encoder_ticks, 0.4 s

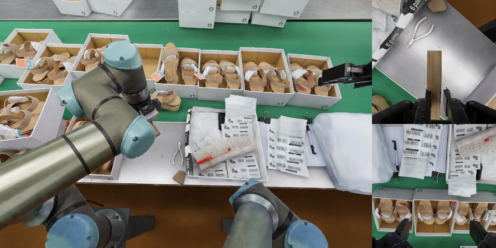R joints 44 -126 110 -95 -71 -40, 373 -376 406, 46 0 -89, 2 100 1, 87. L joints 48 -102 120 -107 -89 -80, 371 160 179, -2 3 -100, -63 78 4, 20. Camera 68 -3 757, 46 2 -89, 3 -100 -1
2552,609,3304,969,1240,1593,87,2594,889,3416,829,1030,1137,20

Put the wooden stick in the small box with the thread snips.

2552,609,3304,969,1240,1593,87,2746,1081,3231,855,1061,1366,0
